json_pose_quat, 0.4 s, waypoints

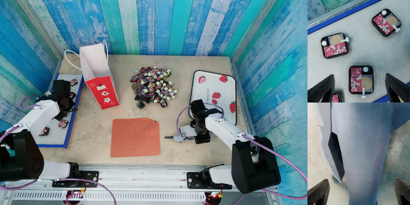R 213 -280 20, 3 -15 -99, 99 15 1, 69. L 308 421 86, 24 52 -82, 90 -43 -1, 59. Camera -45 -38 839, 47 -1 -88, 1 -100 2
{"right": {"position": [0.213, -0.280, 0.020], "rotation": [0.059, 0.652, 0.755, -0.046], "gripper": 0.069}, "left": {"position": [0.308, 0.421, 0.086], "rotation": [0.165, -0.809, -0.506, -0.251], "gripper": 0.059}}

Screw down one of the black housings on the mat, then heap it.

{"right": {"rotation": [0.056, 0.652, 0.755, -0.050], "gripper": 0.008}, "left": {"gripper": 0.054}}
